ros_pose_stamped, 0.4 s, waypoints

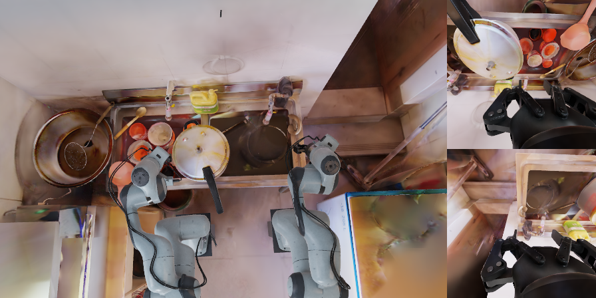R 347 -333 393, 46 0 -89, 0 100 0, 88. L 344 363 383, 45 1 -89, 1 100 1, 59. Camera 2 0 1794, 24 4 -97, -5 -100 -6
right_pose: {position: {x: 0.3466, y: -0.3335, z: 0.3926}, orientation: {x: -0.001, y: 0.972, z: -0.002, w: 0.237}}
right_gripper: {position: 0.0876}
left_pose: {position: {x: 0.3441, y: 0.3627, z: 0.3828}, orientation: {x: 0.004, y: 0.973, z: 0.005, w: 0.230}}
left_gripper: {position: 0.0594}

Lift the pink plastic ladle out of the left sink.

left_pose: {position: {x: 0.2934, y: 0.5058, z: 0.2760}, orientation: {x: 0.019, y: 0.995, z: 0.022, w: 0.096}}
left_gripper: {position: 0.0596}
